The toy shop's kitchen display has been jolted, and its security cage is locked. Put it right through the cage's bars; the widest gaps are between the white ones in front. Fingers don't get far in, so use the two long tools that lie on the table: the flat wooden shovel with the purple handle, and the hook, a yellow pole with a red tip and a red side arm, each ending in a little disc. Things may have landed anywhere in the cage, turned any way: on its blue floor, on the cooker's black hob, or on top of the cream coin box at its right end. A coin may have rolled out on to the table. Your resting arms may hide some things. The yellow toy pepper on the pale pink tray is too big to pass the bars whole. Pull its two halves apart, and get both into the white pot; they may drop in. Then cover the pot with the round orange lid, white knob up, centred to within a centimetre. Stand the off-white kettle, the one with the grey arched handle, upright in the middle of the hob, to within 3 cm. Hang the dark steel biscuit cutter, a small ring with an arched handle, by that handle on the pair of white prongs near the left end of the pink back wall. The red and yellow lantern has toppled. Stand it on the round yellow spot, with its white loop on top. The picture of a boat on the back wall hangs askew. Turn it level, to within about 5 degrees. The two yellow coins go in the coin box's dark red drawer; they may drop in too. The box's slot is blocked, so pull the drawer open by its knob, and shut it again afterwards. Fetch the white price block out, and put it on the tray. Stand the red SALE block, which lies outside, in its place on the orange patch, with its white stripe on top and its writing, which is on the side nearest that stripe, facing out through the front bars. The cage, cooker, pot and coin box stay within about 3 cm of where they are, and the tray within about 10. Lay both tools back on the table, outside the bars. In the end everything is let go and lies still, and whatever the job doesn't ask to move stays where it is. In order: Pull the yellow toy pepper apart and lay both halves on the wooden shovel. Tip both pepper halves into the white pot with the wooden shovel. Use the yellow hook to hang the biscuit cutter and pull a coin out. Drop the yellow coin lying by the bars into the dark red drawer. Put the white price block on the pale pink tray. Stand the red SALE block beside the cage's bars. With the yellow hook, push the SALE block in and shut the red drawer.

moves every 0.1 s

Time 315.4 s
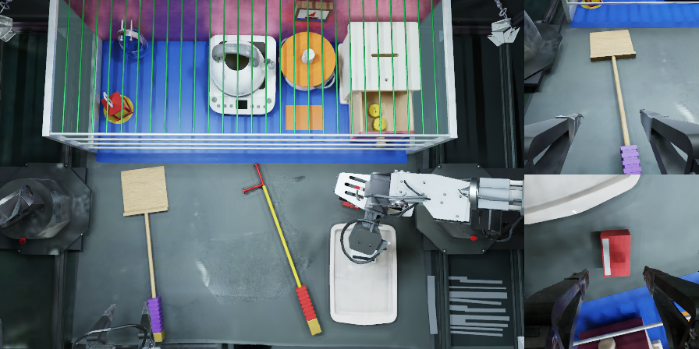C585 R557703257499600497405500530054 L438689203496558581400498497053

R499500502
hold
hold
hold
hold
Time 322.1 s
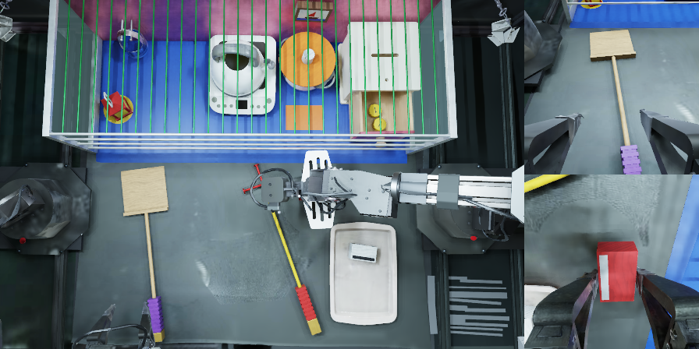C585 R532707258498600499499501600034 L438689203496558581400498497053

R485511498501510502490
R488509498501505502490
R491507498
R493507498
R495507498
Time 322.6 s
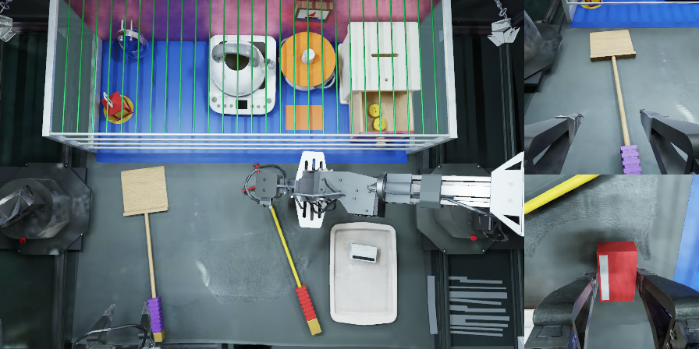C585 R530712258498600500506500600034 L438689203496558581400498497053

R498507497
R500507497500499500490
R499506497
R498502499
R497498501500500502490
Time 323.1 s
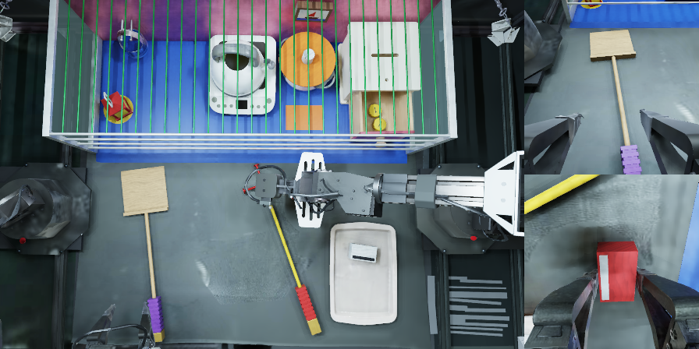C585 R530715258498600500506500600034 L438689203496558581400498497053

R497498501
R497498500
R498498500
R498498500
R498498500
R498498500
R498498500
R498498500
R498498500
R498498500
R498498501
R498498500
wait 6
R499498499500500500521
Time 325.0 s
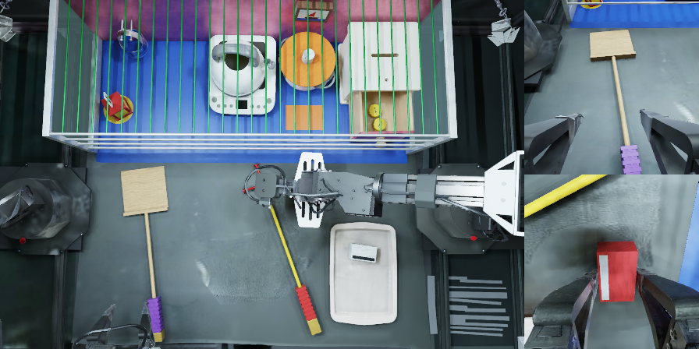C585 R529715258497600500506501600036 L438689203496558581400498497053

R499498500500500500521
R499499500500500500515
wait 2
R498498501
R499499500
R497482500501500502500
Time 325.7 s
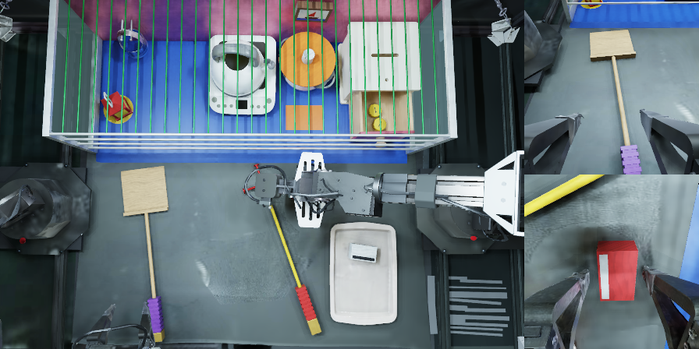C585 R529714258497600500506501600053 L438689203496558581400498497053

R496465500
R496462491502505505500
R499467482504510506500
R499479472505513508500
R500490468506515509500
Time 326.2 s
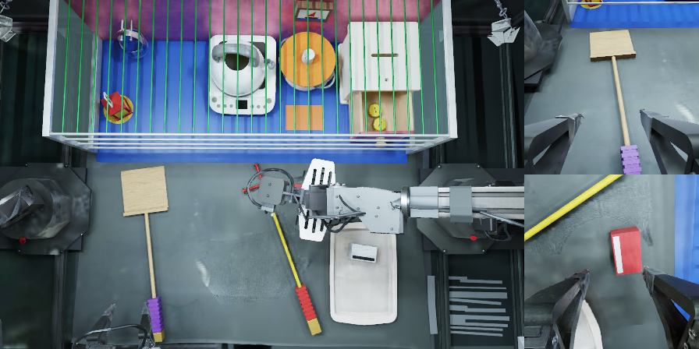C585 R528701253489599506521497598053 L438689203496558581400498497053

R500496468507516510500
R500498469507516509500
R500500469508516508500
R500502470509516508500
R500501470509516508500
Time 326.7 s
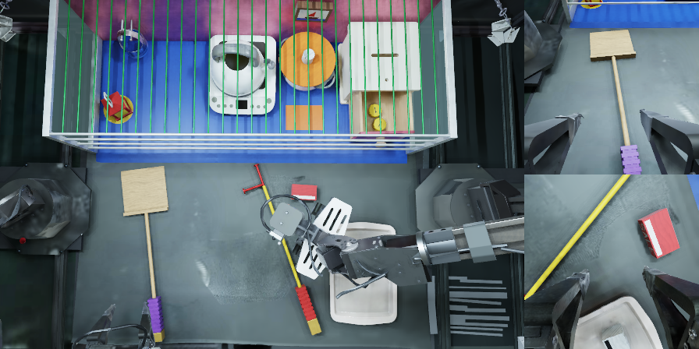C585 R527699239478595521550492587053 L438689203496558581400498497053

R500501470509516508500
R498500470509516508500
R497499470509516509500
R497498470509516509500
R497498470509516509500
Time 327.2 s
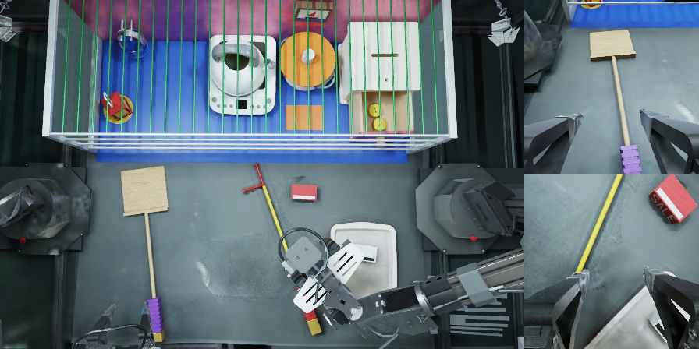C585 R527698226474589538573492568053 L438689203496558581400498497053

R497497470509517510500
R498498471510517510500
R498498470510517509500
R498497470509517509500
R499503470508516508500
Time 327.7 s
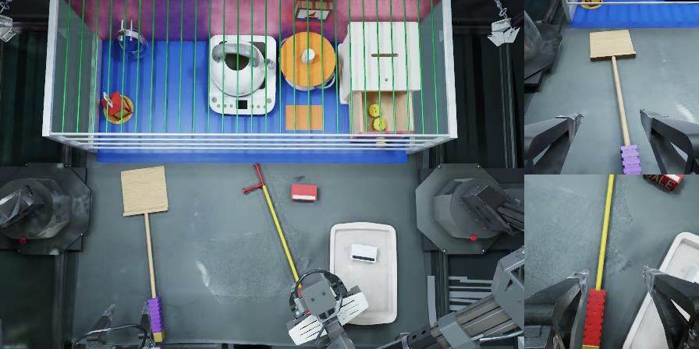C585 R527697212476580555590497544053 L438689203496558581400498497053

R499508471507513507500
R500512475507510506500
R500513483505505504500
R499513489503502502500
R498512492
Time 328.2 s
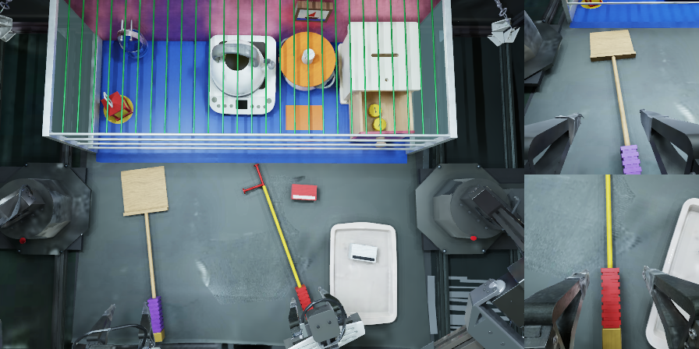C585 R527702204478575562594500533053 L438689203496558581400498497053

R499510494
R499509493
R500508493
R500508494
R500505498
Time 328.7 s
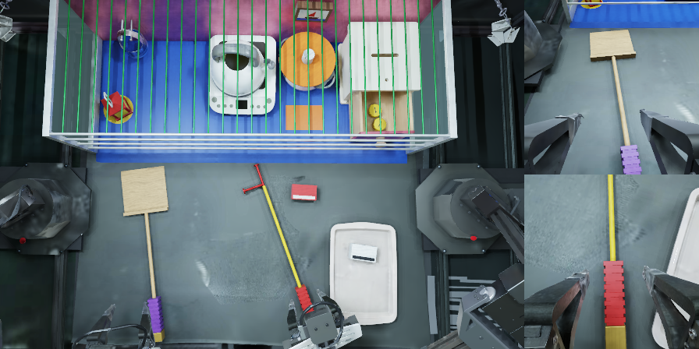C585 R527706202478575562594500533053 L438689203496558581400498497053

R499503501501500500500
R499502502
R500502502
R500502503
R500501502
hold
hold
hold
hold
R500501502
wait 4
R500507501
